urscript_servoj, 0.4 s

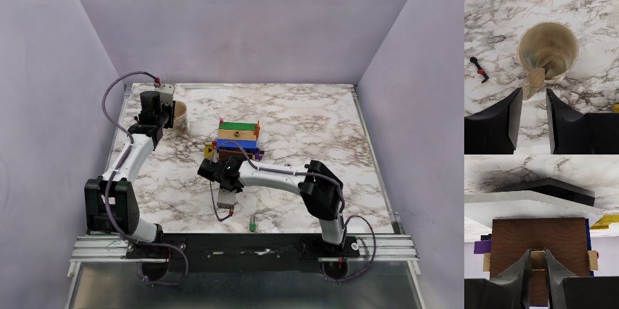R joints 65 114 87 -54 29 -109, 274 30 93, 48 -7 -87, 14 99 0, 14. L joints -5 85 64 -9 -2 8, 443 283 188, 86 -3 -50, -12 -98 -14, 27. Camera -162 46 951, 50 -1 -87, -1 -100 1
servoj([1.1377, 1.9849, 1.5219, -0.9395, 0.5002, -1.8991]) # right
rq_move(211) # right
servoj([-0.0809, 1.4908, 1.1188, -0.1521, -0.0324, 0.1324]) # left
rq_move(170) # left

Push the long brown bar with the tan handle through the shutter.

servoj([1.1260, 1.9498, 1.4748, -0.8902, 0.5028, -1.9783]) # right
rq_move(255) # right
servoj([-0.0809, 1.4908, 1.1162, -0.1521, -0.0324, 0.1324]) # left
rq_move(168) # left
